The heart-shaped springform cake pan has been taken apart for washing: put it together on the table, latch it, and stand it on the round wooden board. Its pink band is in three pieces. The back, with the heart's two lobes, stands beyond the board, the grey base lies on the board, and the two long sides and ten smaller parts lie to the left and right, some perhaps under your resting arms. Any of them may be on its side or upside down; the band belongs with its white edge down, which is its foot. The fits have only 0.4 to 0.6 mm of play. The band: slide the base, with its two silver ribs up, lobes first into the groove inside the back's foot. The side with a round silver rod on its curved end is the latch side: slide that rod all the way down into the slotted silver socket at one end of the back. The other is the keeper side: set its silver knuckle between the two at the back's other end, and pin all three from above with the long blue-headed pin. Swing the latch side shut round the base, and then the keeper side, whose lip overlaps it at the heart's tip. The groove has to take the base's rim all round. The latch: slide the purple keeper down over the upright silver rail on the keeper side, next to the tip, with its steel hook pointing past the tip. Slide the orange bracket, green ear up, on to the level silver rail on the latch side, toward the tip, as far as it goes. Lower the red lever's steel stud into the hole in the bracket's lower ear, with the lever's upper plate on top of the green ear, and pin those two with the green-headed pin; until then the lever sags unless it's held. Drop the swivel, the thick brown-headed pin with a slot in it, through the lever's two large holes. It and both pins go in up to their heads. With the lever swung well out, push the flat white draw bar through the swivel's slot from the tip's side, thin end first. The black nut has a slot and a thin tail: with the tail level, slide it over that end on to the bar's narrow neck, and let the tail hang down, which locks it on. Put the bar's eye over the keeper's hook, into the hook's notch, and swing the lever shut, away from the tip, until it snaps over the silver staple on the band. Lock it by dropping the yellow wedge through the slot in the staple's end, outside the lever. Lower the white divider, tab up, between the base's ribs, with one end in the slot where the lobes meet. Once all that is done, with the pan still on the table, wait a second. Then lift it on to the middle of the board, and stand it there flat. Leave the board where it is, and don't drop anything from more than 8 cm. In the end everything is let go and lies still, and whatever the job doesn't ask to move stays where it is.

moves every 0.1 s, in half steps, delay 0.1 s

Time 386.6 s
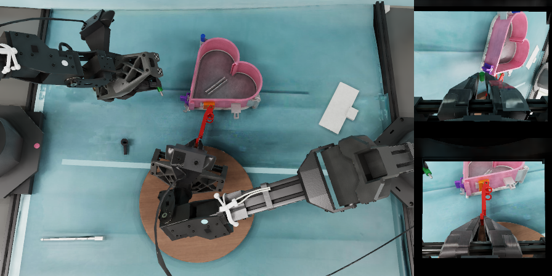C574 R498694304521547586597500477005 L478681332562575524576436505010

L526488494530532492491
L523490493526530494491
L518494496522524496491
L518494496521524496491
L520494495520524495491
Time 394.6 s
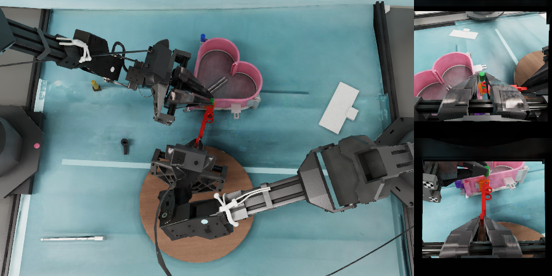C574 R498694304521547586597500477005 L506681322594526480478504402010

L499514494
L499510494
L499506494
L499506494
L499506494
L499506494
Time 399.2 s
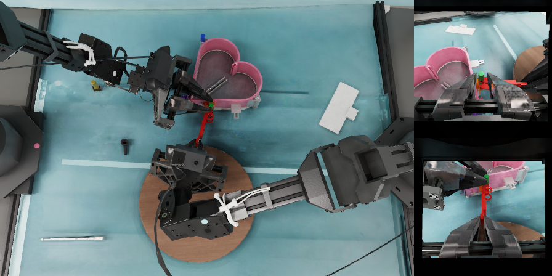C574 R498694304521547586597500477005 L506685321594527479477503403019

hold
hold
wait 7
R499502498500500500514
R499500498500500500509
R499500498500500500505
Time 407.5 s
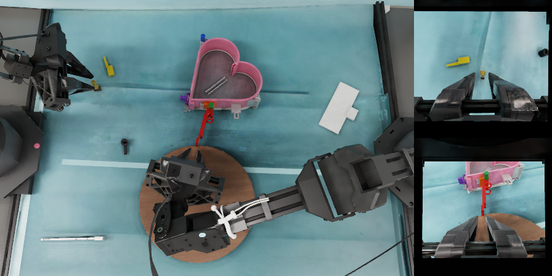C574 R497691297521547586597500477014 L440694337570570511516500401024

L506500499
L504498500
L504498500
L504496500
L504496500
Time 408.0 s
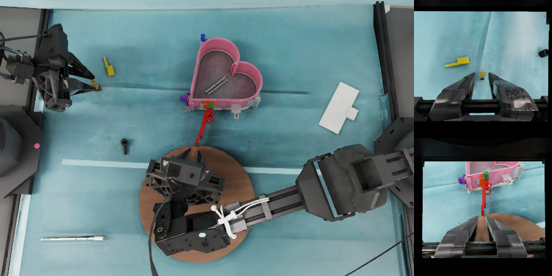C574 R497691297521547586597500477014 L440694337570571511516499401024

L504496500
L503496501
L502496504
hold
L502498504
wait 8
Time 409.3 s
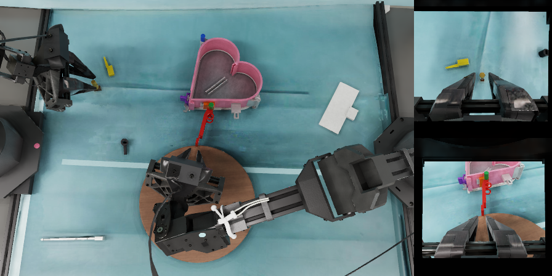C574 R497691297521547586597500477014 L441694337570570511514501401024

L500500500500500500476
L499500498500500500476
L499500498500500500489
L499500498500500500491
L500500500500500500491
L499500498500500500491
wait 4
R503488496506496499514 L500490500
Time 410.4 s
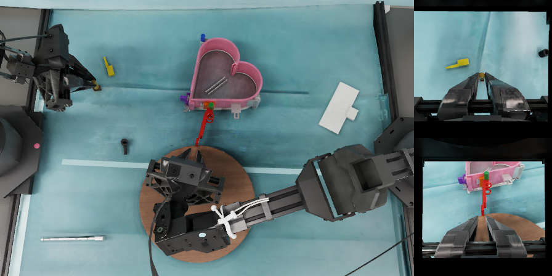C574 R497691297521547586597500477014 L441694337570570511514501401010

R505478493513492500514 L500480500
R508460485523486502508 L500472500
R513440476529480504500 L500466504
R511420468534476505500 L500464504
R511414468537474506500 L503462505
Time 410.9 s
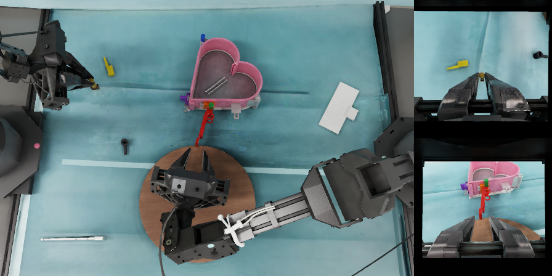C574 R498685295512531594599501487027 L441688336570570510514500401010

R512412470539474507500 L515470499493500499491
R513412473539474507500 L528478493483500497491
R515416472537474506500 L546478479471502496491
R516420474535476507500 L557478471464500496491
R513432478528480506500 L563476469460500496491
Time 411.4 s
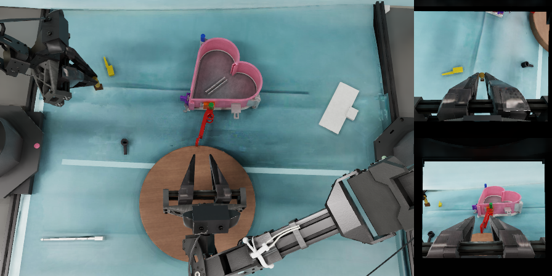C574 R501672290494506600600505505027 L445683333571570501515487402010

R512444483523486506500 L565476470460502496491
R508462489513492504500 L566474471460502496491
R506474495506496504500 L567474469459500494491
R505482497 L569472468459500494491
R504484498 L569472468459500494491
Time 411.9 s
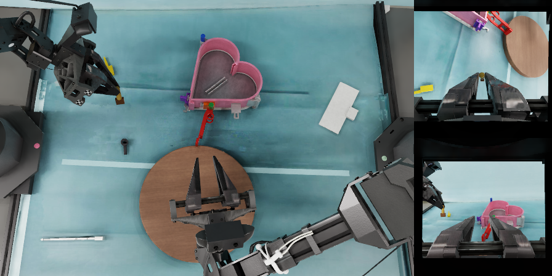C574 R502665288487493599599505514027 L459679326573565479514455412010

R504484498 L570470470459498494491
R504484498 L570470470459498494491
R504488498 L570468470458500492491
R503494496 L570468470458500492491
L569468468458498492491
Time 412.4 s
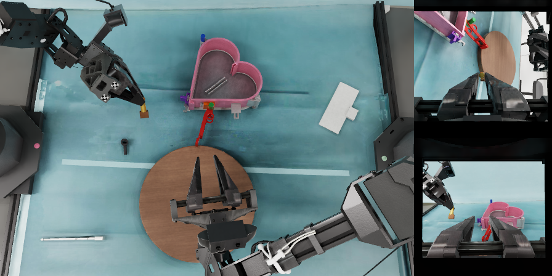C574 R502663288486493599599506514027 L474673317576550458513425435010

L569468468458498492491
L569466468458498492491
L569466468458500492491
L567466469458500492491
L562466471462500492491
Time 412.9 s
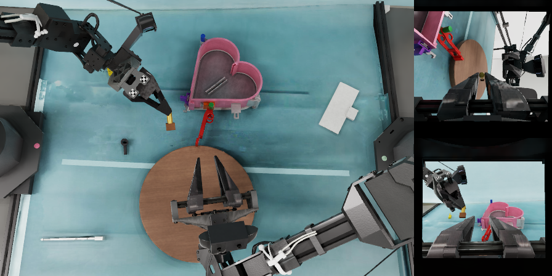C574 R502663287486493599599506514027 L488668310578531445511407464010

L547472479472498494491
L540474482479498493491
L538476486481498494491
L533476486484500495491
L528478488487500496491
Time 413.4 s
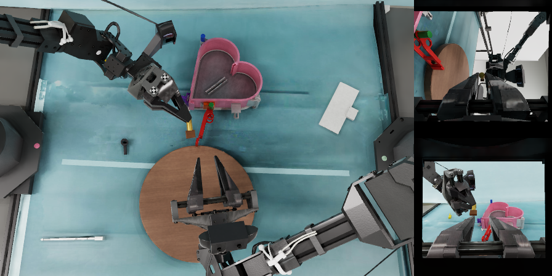C574 R502663287486493599599506514027 L496666306579520442510402481010

L522480491488500495491
L521480492490500494491
L518480491491500496491
L519480488491500496491
L518482491491500496491
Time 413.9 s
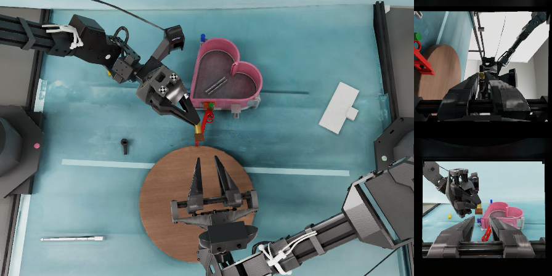C574 R502663287486493599599506514027 L500664305579513440509401491010

L514482493496502496491
L510484497
L506484499
L505488497
L503486496
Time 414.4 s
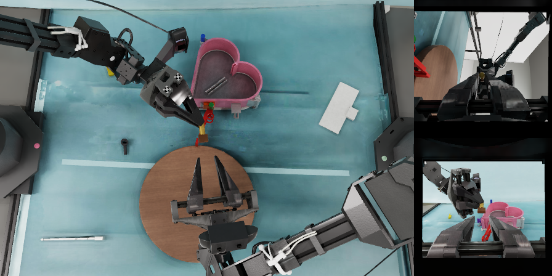C574 R502663287486493599599506514027 L501663304579511440509401493010

L503486496
L504488498
L504488498
L502490499
L500494500
L500496500
hold
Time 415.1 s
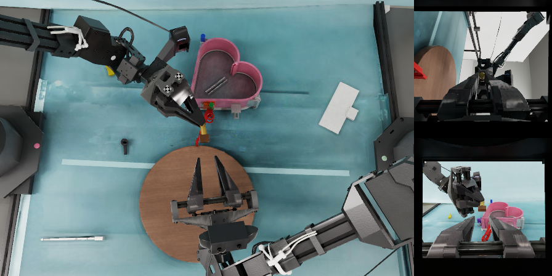C574 R502663287486493599599506514027 L501662304579510439507401493010

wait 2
R496498515
R496496527498502501500
R496494529
R496494533
R497496530501504502500
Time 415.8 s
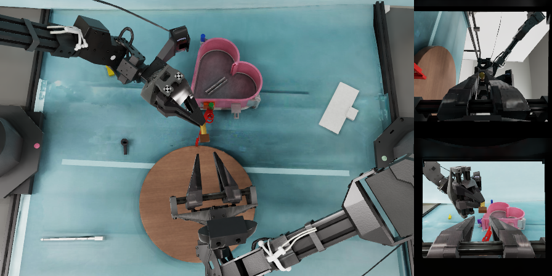C574 R502663290486494599599506514027 L501662304579510439507401493010

R497496526
R497496526
R498498523
R496496524
R497496526
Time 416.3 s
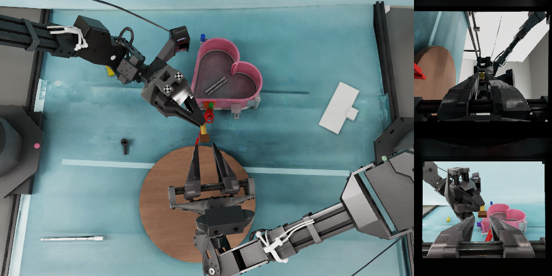C574 R501663293487493599599507513027 L501662304579510439507401493010

R499496521
R501496515
R500498509
R501498506
R499498507
R501498506
R501498506
R500498504
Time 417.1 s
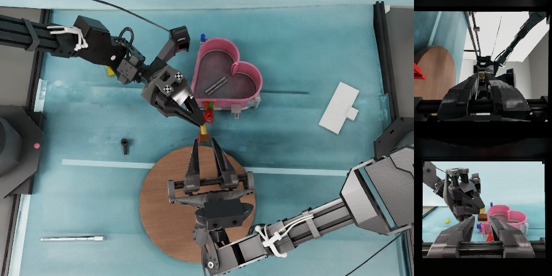C574 R501662296488493599599507513027 L502662304579510439507401493010

hold
hold
hold
hold
R499500498500500500473
R500500500500500500473
